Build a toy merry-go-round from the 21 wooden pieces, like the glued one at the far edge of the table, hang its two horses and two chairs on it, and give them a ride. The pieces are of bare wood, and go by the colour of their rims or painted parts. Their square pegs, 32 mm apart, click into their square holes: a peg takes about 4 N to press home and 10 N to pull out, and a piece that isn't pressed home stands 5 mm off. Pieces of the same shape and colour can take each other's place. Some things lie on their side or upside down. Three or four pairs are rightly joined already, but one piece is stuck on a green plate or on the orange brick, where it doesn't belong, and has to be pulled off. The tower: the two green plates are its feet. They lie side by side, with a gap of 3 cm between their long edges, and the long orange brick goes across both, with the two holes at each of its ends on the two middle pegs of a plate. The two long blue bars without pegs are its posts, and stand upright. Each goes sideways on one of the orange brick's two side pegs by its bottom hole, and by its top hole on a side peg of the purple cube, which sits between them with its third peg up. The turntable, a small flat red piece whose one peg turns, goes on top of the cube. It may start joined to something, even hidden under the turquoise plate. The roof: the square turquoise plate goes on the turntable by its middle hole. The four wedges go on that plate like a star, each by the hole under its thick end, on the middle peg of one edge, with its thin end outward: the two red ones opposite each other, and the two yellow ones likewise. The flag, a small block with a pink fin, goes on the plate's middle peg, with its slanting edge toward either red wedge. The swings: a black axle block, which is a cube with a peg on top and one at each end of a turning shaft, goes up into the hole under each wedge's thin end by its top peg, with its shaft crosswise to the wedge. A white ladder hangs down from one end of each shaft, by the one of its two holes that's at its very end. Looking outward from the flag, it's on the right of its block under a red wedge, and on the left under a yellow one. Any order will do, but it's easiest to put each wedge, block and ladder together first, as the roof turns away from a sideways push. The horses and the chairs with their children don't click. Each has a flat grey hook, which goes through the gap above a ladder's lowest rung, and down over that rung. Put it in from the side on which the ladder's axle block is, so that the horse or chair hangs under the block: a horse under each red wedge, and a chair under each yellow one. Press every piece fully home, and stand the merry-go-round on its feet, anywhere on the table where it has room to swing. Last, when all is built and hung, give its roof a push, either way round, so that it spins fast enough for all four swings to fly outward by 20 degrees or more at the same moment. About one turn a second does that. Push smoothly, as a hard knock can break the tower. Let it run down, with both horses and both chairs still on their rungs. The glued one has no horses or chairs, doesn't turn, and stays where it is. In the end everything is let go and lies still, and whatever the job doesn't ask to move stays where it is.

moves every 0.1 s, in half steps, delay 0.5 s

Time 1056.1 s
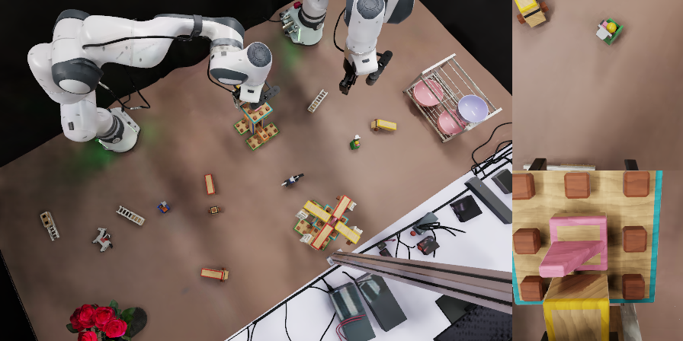C577 R486769391486597519421501439032e379674370 L582754388513598487442497418048e578665514

R500506500
R500506500
R500506500
R500508500
R500508500
R500508500
R500506500
R500504500
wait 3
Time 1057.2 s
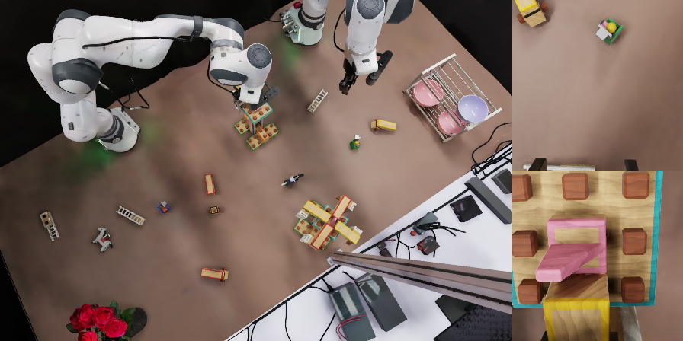C577 R486770391486597519421501439032e379674370 L582754388513598487442497418048e578665514

hold
hold
R500504500
R500504500
R500506500
R500504500
R500504500
R500504500
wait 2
